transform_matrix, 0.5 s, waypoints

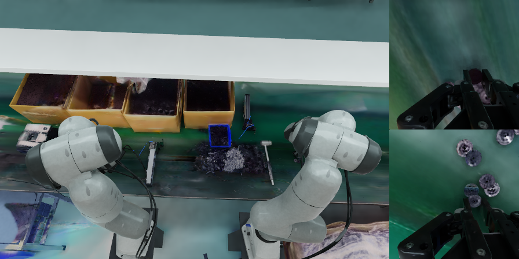R 403 -555 14, 0 0 -100, -50 87 0, 19. L 283 490 24, 0 1 -100, -92 38 1, 20. Camera -99 29 1182, 48 1 -88, 4 -100 1
right matrix: -0.866 -0.499 -0.003 0.403 -0.499 0.866 0.003 -0.555 0.001 0.004 -1.000 0.014; gripper: 0.019
left matrix: -0.383 -0.924 -0.002 0.283 -0.924 0.383 0.012 0.490 -0.010 0.006 -1.000 0.024; gripper: 0.020

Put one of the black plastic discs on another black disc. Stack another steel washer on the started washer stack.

right matrix: -0.949 -0.312 0.053 0.379 -0.311 0.950 0.012 -0.585 -0.054 -0.005 -0.999 0.037; gripper: 0.000
left matrix: -0.288 -0.958 -0.003 0.305 -0.958 0.288 0.003 0.552 -0.002 0.004 -1.000 0.037; gripper: 0.000
